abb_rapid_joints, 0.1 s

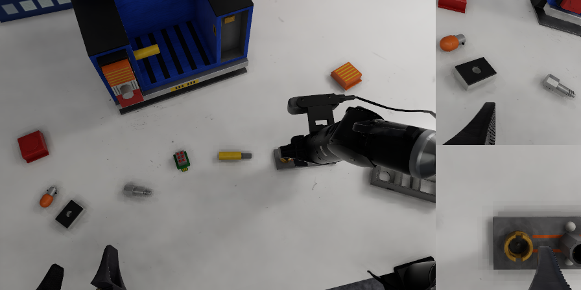R joints 31 93 -49 -16 39 50, 281 -163 49, 27 -2 -96, -11 -99 -1, 40. L joints 1 2 1 -20 27 -2, 166 265 114, 90 -15 -41, 1 -93 36, 100. Camera 91 66 683, 36 -9 -93, -24 -97 0
T_ROB_R: MoveAbsJ [31.4,92.8,-48.5,-15.8,38.7,50.3], vmax, fine, tool0;
T_ROB_R: g_MoveTo 40.1;
T_ROB_L: MoveAbsJ [0.8,1.8,1.1,-19.8,27.2,-2.2], vmax, fine, tool0;
T_ROB_L: g_MoveTo 99.8;

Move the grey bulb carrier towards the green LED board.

T_ROB_R: MoveAbsJ [30.7,94.7,-47.2,-16.8,36.4,52.1], vmax, fine, tool0;
T_ROB_R: g_MoveTo 39.1;
